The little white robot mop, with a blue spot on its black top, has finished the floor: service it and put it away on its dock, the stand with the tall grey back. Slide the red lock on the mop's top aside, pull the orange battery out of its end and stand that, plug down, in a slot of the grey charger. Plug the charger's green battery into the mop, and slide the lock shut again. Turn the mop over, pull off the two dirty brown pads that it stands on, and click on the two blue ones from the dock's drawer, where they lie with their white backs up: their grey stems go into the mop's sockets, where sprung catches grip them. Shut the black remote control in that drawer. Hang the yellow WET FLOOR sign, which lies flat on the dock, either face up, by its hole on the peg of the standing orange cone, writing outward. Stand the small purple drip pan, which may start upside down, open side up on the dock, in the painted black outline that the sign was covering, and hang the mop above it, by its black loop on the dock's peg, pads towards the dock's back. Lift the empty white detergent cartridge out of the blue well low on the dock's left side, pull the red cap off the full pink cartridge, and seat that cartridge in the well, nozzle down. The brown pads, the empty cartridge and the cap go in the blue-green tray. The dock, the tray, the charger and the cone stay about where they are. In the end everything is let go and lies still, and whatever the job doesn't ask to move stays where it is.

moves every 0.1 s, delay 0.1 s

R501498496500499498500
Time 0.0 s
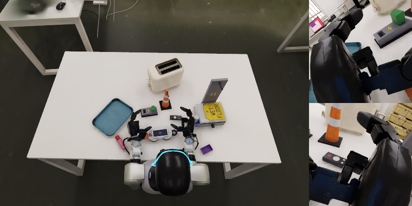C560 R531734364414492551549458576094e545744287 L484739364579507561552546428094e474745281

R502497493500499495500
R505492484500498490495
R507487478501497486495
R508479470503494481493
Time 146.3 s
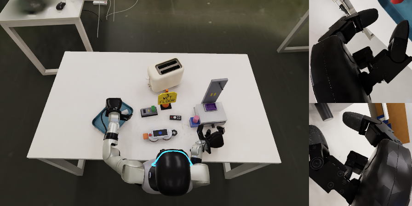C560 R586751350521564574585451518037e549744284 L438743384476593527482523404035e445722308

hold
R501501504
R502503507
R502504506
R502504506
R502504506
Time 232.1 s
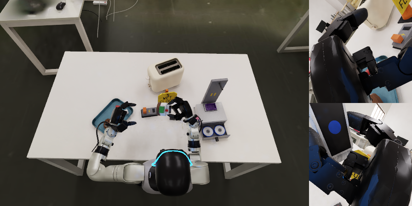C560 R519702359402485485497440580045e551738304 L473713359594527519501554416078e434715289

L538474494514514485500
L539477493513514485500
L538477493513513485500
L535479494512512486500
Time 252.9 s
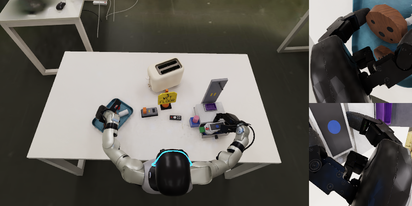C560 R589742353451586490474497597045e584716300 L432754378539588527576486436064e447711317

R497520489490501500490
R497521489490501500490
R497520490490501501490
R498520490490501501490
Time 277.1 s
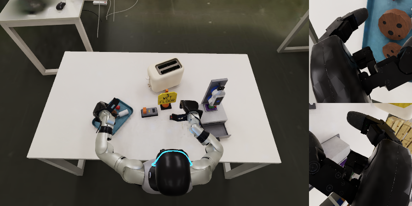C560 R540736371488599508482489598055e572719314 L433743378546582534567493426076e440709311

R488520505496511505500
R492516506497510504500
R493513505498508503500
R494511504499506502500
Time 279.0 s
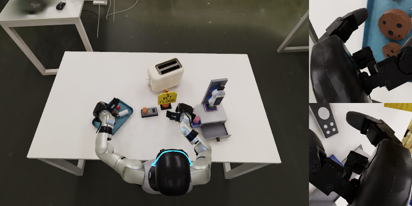C560 R533749373475597499506502600051e560726317 L433743378546582534567493426076e440709311

R498497502
R499498501
R499498501
hold
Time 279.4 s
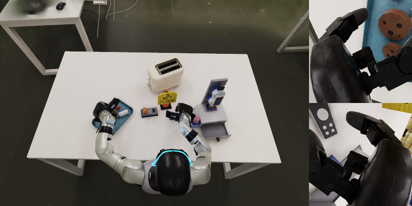C560 R533749373476597501506501600051e560726317 L433743378546582534567493426076e440709311

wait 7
R499504500
R499507500
R500512500499501500500
R502516499
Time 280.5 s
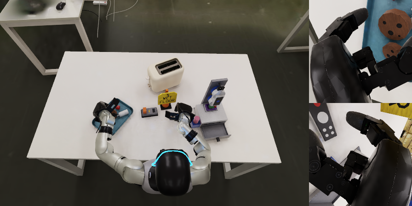C560 R532750374476597502504499600051e559726317 L433743378546582534567493426076e440709311

R502515499499503501500
R501511499
R501509499
R502510499
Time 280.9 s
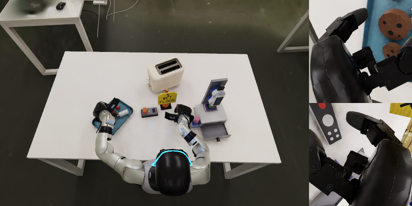C560 R532753374476597502506499600051e558728316 L433743378546582534567493426076e440709311

R502512499
R502509499
R502508499
R501508498
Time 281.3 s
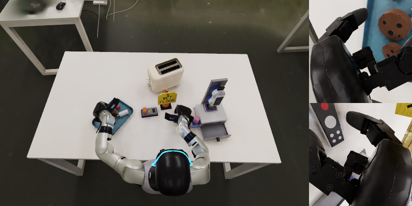C560 R532755374476597502506499600051e557729315 L433743378546582534567493426076e440709311

R501507498498501501460
R501505498498500501460
R501503499498501501463
R501503499499501501478
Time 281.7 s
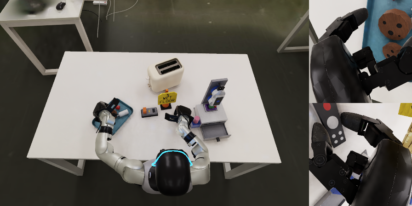C560 R532757374476597502506499600026e557729315 L433743378546582534567493426076e440709311

R502503499499501500478
R501503499499501500478
R501503498
R501503498
R501503498
R501503498
R501503498
R501503498
R501502498
R501502499
R501502499
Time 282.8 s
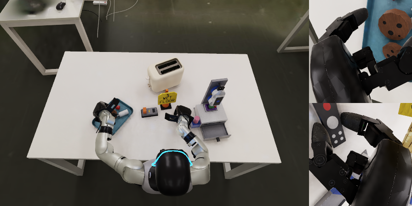C560 R532757374476597502507499600026e557729315 L433743378546582534567493426076e440709311

R501502499
R501502499
R501502499
R501502499
R501502499
R501502499
R501502499
R500502499
R500502499
R500499499
R501495499
R502485498499499500490
R503475498
R506458499504496498490
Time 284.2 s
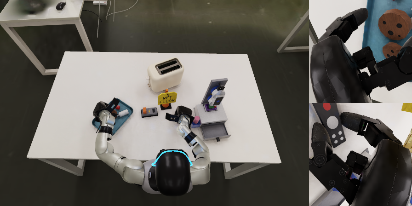C560 R534756373476597498507503600026e559728315 L433743378546582534567493426076e440709311

R507446498506493498490
R511442494506490497490
R515443492506489496490
R518453488507485495490
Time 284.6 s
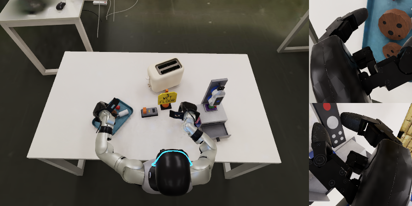C560 R539740371480598499500501600026e567721316 L433743378546582534567493426076e440709311

R523461487507484494490
R526473485508480494490
R529481485509479494490
R519487492508485497490
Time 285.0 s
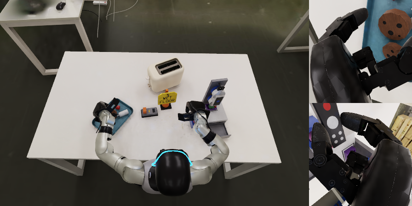C560 R549731365489599500481498598026e578715310 L433743378546582534567493426076e440709311

R516484493509484497490
R523486491510483495490
R521489492508487496490
R520486494509485497490
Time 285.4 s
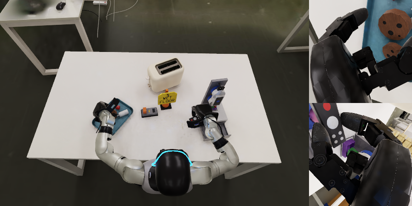C560 R558731360495600503463496593026e586712300 L433743378546582534567493426076e440709311

R526487492509484496490
R523489493507488496490
R521489493509486497490
R526491491510484496490
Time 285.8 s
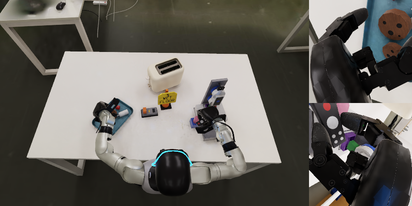C560 R566731356501600507448494585026e590708292 L433743378546582534567493426076e440709311

R534501488509483494490
R528504491510484496490e502498491
R521505494508487497490e500503496
R517506496507491498490
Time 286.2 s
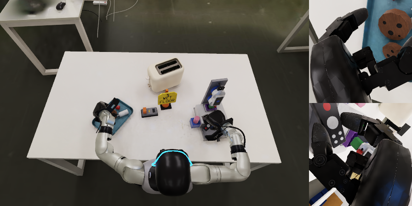C560 R576735351505599514433493574026e591705287 L433743378546582534567493426076e440709311

R513506498506494498490
R511506499505495499490
R509504500504496499490
R507502501504497500490
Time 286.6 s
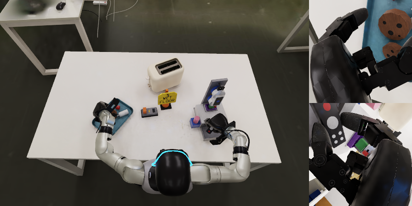C560 R580739349507598517426493567026e591707287 L433743378546582534567493426076e440709311

R505500501504499501490
R504499502504499501490
R504500502503499501490
R504500502503499501490
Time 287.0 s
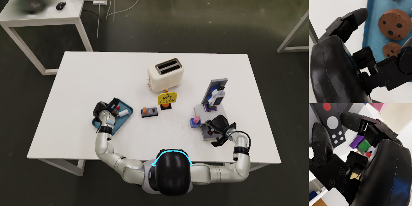C560 R582742348508598519424494565026e591707287 L433743378546582534567493426076e440709311

R504500502503499501490
R503498503504499501490
R502496503504500501490
R501494504503500502490
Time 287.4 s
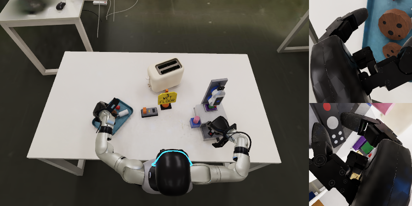C560 R583744347508598519423494563026e590708287 L433743378546582534567493426076e440709311

R500492504503501502490
R500492504503501502490
R500493504503501502490
R500491505504501502490
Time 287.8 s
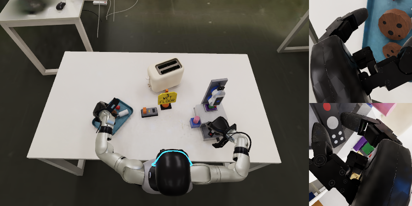C560 R583745347508598518423495563026e590708287 L433743378546582534567493426076e440709311

R500491505504501502490
R500492504504501502490
R500491505504501502490
R500491505504501502490
R500491505504501502490
